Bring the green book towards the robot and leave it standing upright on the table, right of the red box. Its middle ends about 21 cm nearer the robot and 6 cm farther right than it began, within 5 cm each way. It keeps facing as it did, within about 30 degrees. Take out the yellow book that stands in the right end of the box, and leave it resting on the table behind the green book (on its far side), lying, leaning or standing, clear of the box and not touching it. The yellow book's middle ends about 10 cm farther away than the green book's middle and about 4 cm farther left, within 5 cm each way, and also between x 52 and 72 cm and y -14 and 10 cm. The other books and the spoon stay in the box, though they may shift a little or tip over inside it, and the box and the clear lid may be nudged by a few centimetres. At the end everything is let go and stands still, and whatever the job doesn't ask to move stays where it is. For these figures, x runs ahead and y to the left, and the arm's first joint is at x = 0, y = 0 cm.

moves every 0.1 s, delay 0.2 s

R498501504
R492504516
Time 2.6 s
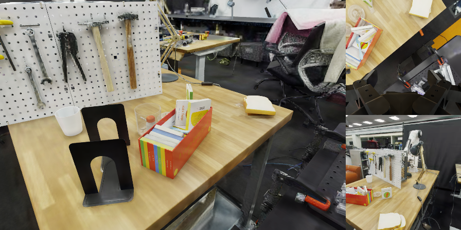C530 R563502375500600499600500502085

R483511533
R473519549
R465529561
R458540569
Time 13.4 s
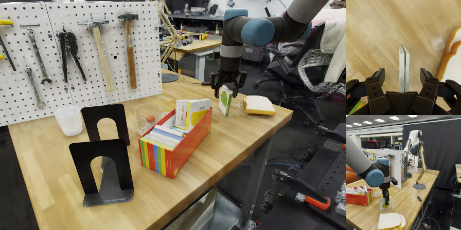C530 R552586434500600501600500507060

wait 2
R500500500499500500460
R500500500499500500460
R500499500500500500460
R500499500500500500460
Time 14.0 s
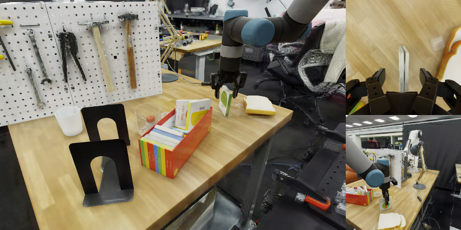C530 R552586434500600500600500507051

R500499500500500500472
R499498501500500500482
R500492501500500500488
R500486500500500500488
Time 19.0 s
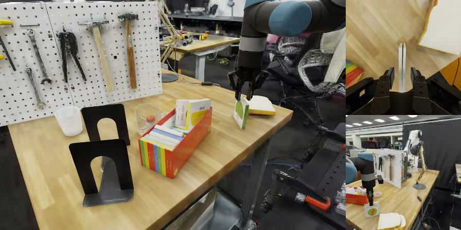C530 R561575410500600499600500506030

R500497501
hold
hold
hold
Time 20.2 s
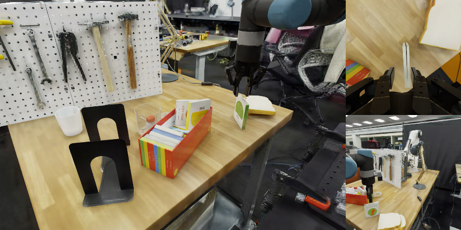C530 R558572410500600500600500497030

R473493491500517500500
R471493489500519500500
R470493487500520500500
R469492486500521500500
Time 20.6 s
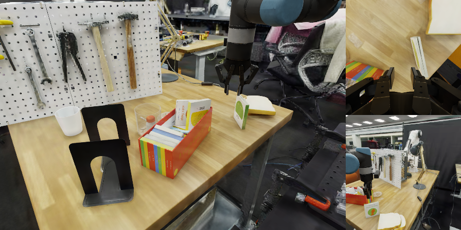C530 R549569407500600500597500477030

R469492485500521500500
R468492483500521500500
R469492483500521500500
R471492482500520500500
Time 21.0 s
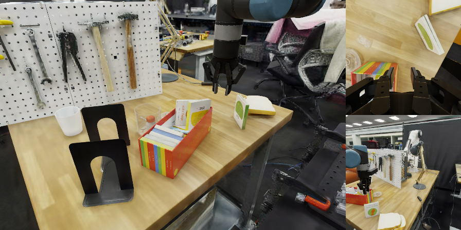C530 R538566402500600500588500452030

R473492483500519500500
R475493483500517500500
R478494485500515500500
R482495486499513500500
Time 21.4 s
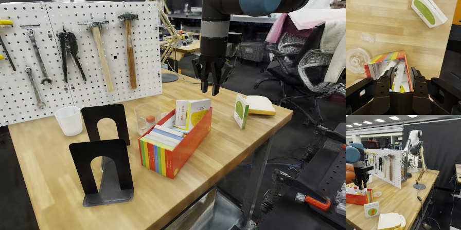C530 R527563396500600500572500431030

R485496488499511499500
R489498490500508499500
R493499493500505500500
R497501497
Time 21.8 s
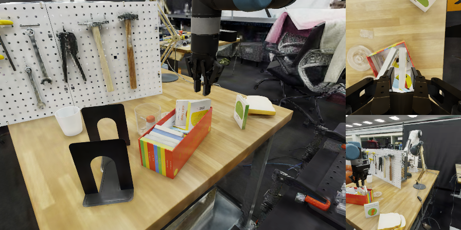C530 R521561392500600500560500420030

R499501499
hold
hold
hold
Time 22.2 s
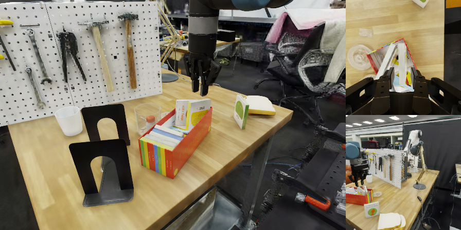C530 R519561391500600500558500418030

R497507498497499501500
R495511497494499502500
R493514496491499503500
R494512497492499503500
R496512498494499503500
R498512498496499502500
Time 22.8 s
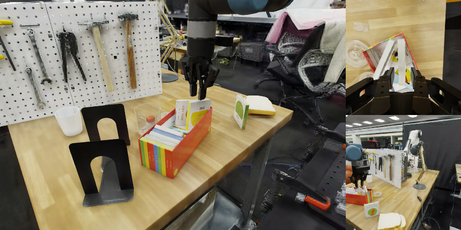C530 R518564390497600492559496419030

R499512499497500501500
R499511498497500501500
R500509499
R500508499497500501500
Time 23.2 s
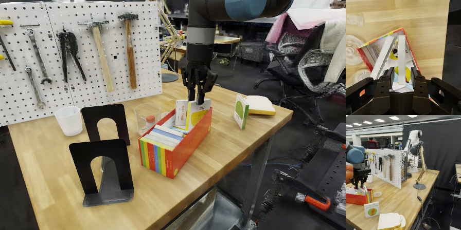C530 R516568389494599487560493420030

R500507499
R500507499
R500506499
R501507499
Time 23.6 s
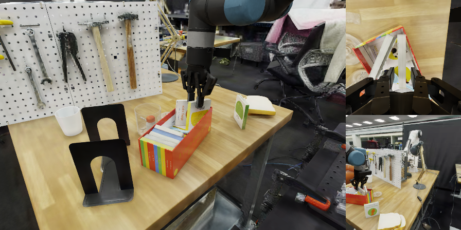C530 R516570389493599485560492420030

R501507498
R500506498
R500505498
R500505498
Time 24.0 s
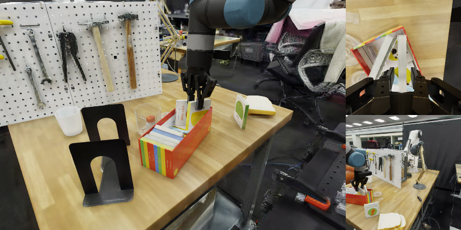C530 R516572389493599485560492420030

R500505498
R500505498
R500505498
R500505498
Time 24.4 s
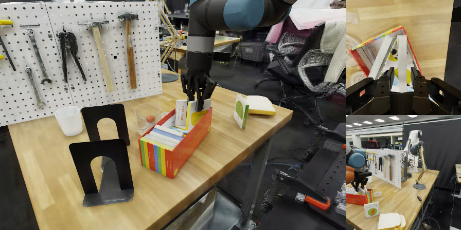C530 R516573388493599485559492420030

R500505498
R500505497
R500505497
R500504497
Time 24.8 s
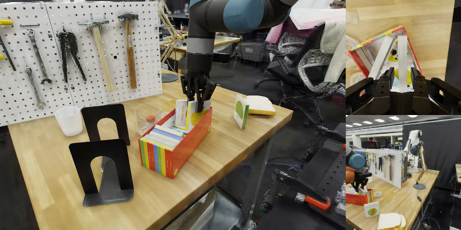C530 R516574389493599485559492420030

R500504498
R500505497
R500504497
R500503497
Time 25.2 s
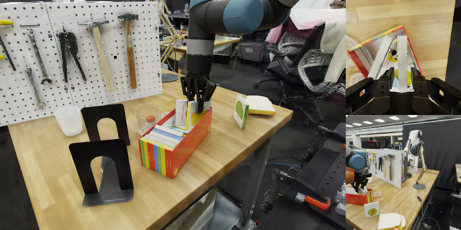C530 R516575388493599485559492420030

R500502498
R500502498
R500502498
hold
hold
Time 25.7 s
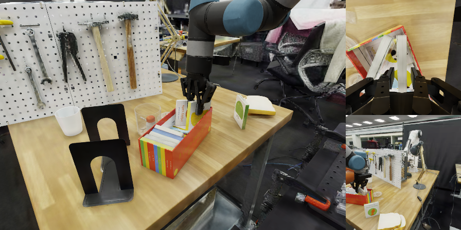C530 R516576388493599484559491420030

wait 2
R500500500500500500470
R500499500500500500470
R500499500500500500472
R500499500500500500487
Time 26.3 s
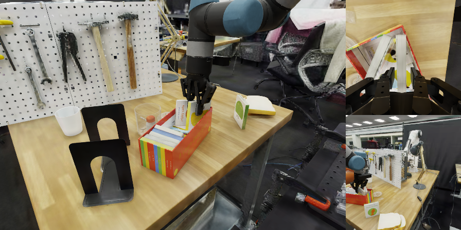C530 R516576388493599484560491420014

R500493500500500500487
R499487500500500500487
R499482500
R498481500
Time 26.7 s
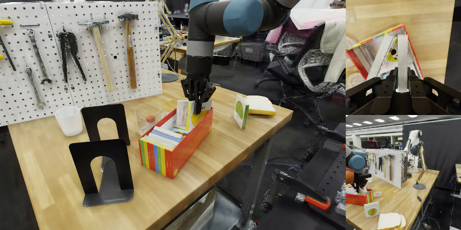C530 R516575387494599484560491420013

R498481500
R498481501
R498481501
R498483501
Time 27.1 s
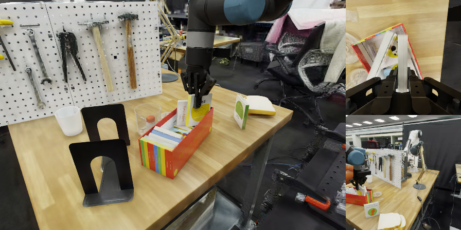C530 R516569387494598484560491420013

R498483501
R499482501
R498480501
R498480501
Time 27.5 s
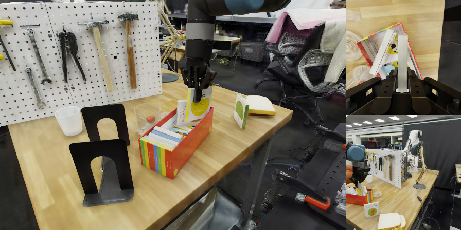C530 R516564387494598484560491420013

R498480501
R499480501
R498480501
R498483501
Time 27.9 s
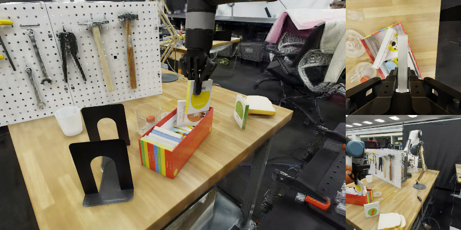C530 R515558387494598484559491420013

R498489501
R499494501
R499496501
R499496501
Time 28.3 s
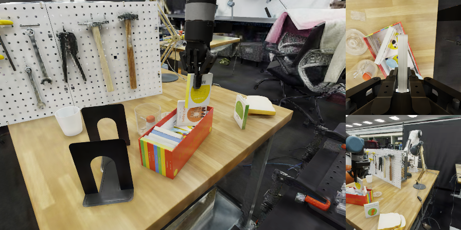C530 R515554386494598484560491420013

R499498501
hold
hold
hold
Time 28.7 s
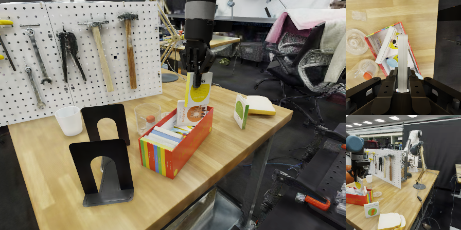C530 R515553387493599484560491420013

R515503536505500499490
R548508600514500495490
R567510623517500493490
R548507579510501494490
R517504523502501498490
R500502500
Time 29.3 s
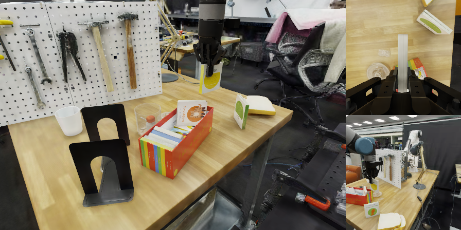C530 R530555417499600499559500420013

R501503501
R501503501
R501503501
R501501500
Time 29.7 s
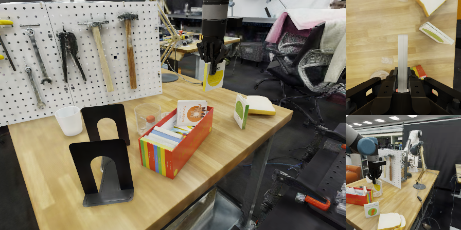C530 R532555420500600500559500419013

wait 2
R500518502
R499555503
R500588501
R502581497
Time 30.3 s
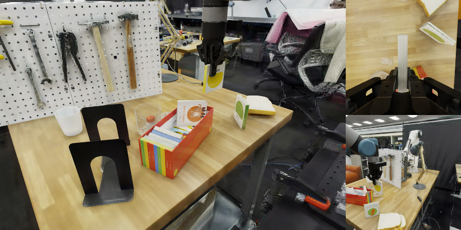C530 R532559420500600500559500419013

R502543496
R501511498
hold
hold
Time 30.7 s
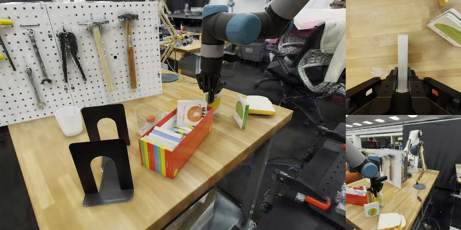C530 R532582420500600500559500419013

hold
R501501499
R501502499
R500503500
R500503500
R500504500
R500503500
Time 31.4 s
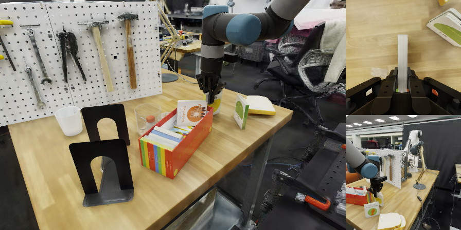C530 R532583420500600499559500419013

R500504500
R500503500
R500504500
R500504500
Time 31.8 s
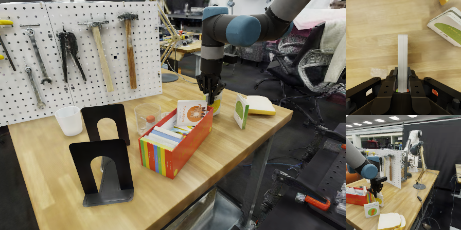C530 R532584420500600500559500419013

R500503500
R500502500
hold
hold
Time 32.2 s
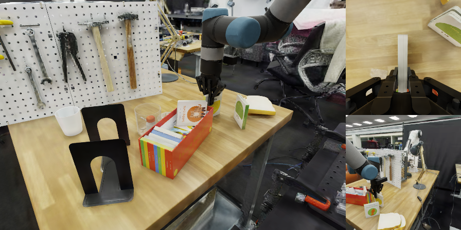C530 R532585420500600500559500419013

R500500500500499500532
R500500500500499500532
R500499500500500500532
R500499500500500500522
R500493500500500500509
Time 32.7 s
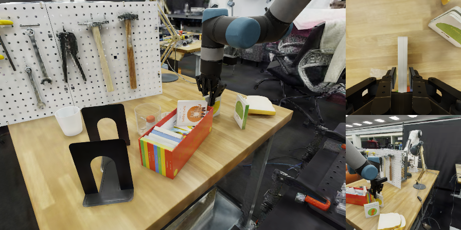C530 R532585420500600500559500419029

R500487500
R500482500
R500482501
R500481501
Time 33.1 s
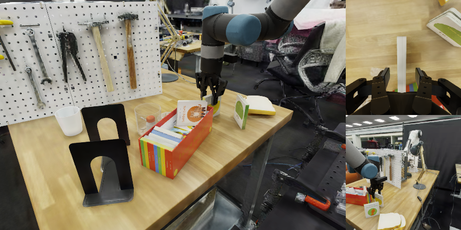C530 R532583419500600499559499419045

R499481501
R499481501
R499481502
R499481501
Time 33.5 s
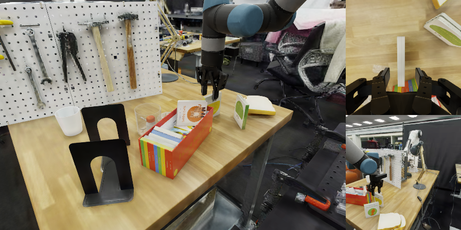C530 R533577419500600499559499419045

R499480501
R499480501
R499480502
R499481501
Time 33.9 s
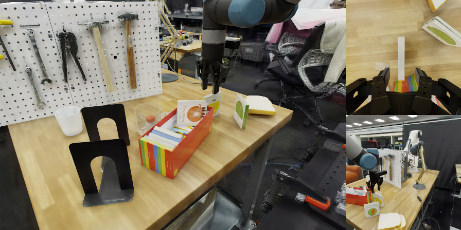C530 R533571419500600499559499419045

R499481501
R499486501
R499492501
R499497501
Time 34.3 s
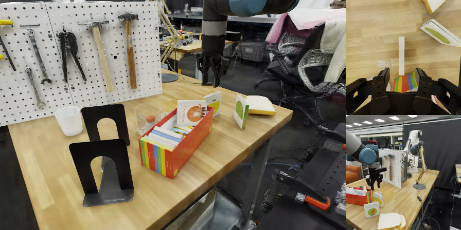C530 R532565419500600499559499419045

R499497501
R499497501
R499497501
R500498501
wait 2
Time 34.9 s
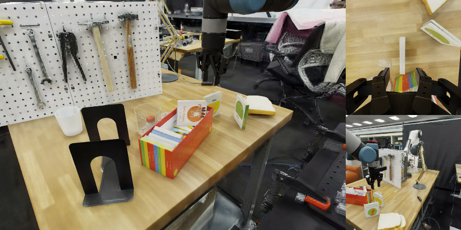C530 R532564420500600499559500419045

hold
hold
hold
hold
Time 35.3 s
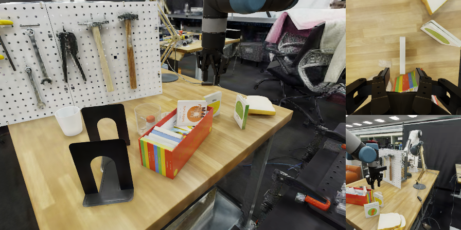C530 R532564420500600499559500419045

hold
hold
hold
hold
